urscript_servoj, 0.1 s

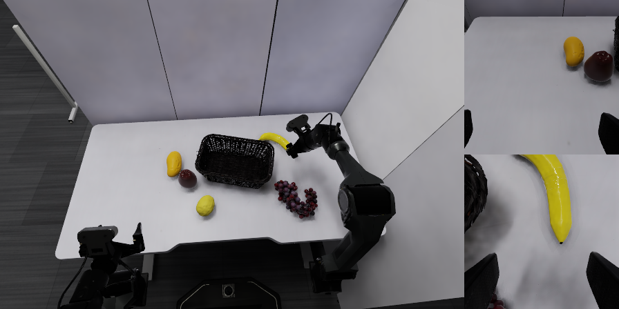R joints 3 102 -73 8 42 -34, 426 -279 147, 45 11 -89, 43 -89 11, 71. L joints 4 0 -29 -1 63 8, 123 297 226, 86 5 -51, 2 -100 -5, 100. Camera -103 0 925, 55 -4 -84, -6 -100 0
servoj([0.0470, 1.7731, -1.2817, 0.1464, 0.7417, -0.5892]) # right
rq_move(74) # right
servoj([0.0631, 0.0013, -0.5004, -0.0207, 1.0941, 0.1370]) # left
rq_move(0) # left

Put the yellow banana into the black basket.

servoj([0.0414, 1.9350, -1.4739, 0.1535, 0.8365, -0.6404]) # right
rq_move(76) # right
